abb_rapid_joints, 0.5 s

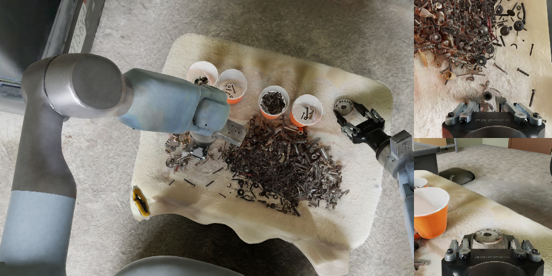R joints -16 49 -45 45 58 13 -30, 649 -248 20, 64 58 -50, 67 -74 0, 51. L joints -34 -81 115 -79 -63 28 30, 437 77 17, -7 1 -100, -98 16 7, 27. Camera 132 -10 1302, 26 7 -96, 25 -97 0
T_ROB_R: MoveAbsJ [-16.5,49.4,-44.9,45.1,57.6,12.6,-29.6], vmax, fine, tool0;
T_ROB_R: g_MoveTo 51.3;
T_ROB_L: MoveAbsJ [-34.1,-81.1,115.2,-78.9,-62.9,28.1,29.7], vmax, fine, tool0;
T_ROB_L: g_MoveTo 26.5;

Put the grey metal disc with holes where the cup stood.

T_ROB_R: MoveAbsJ [-16.5,49.7,-44.9,44.6,57.4,12.7,-29.8], vmax, fine, tool0;
T_ROB_R: g_MoveTo 40.2;
T_ROB_L: MoveAbsJ [-33.8,-81.1,115.2,-78.7,-62.7,28.0,29.6], vmax, fine, tool0;
T_ROB_L: g_MoveTo 25.1;
